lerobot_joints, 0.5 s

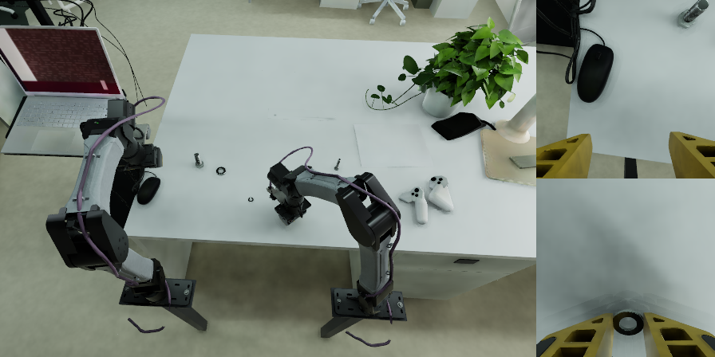R joints 41 112 72 -49 0 0, 261 -81 19, 0 0 -100, 66 -75 0, 18. L joints 9 85 84 -71 0 0, 314 363 224, 32 6 -94, 17 -99 0, 50. Camera -186 -18 935, 55 2 -83, 5 -100 1
{"right_j1.pos": 41.4, "right_j2.pos": 112.3, "right_j3.pos": 71.8, "right_j4.pos": -49.1, "right_j5.pos": -0.1, "right_j6.pos": 0.2, "right_grip.pos": 20, "left_j1.pos": 9.3, "left_j2.pos": 84.8, "left_j3.pos": 84.3, "left_j4.pos": -70.6, "left_j5.pos": -0.3, "left_j6.pos": -0.2, "left_grip.pos": 53}

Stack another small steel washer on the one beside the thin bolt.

{"right_j1.pos": 41.3, "right_j2.pos": 108.2, "right_j3.pos": 71.9, "right_j4.pos": -49.3, "right_j5.pos": -0.1, "right_j6.pos": 0.1, "right_grip.pos": 14, "left_j1.pos": 9.3, "left_j2.pos": 84.8, "left_j3.pos": 84.3, "left_j4.pos": -70.6, "left_j5.pos": -0.3, "left_j6.pos": -0.2, "left_grip.pos": 54}
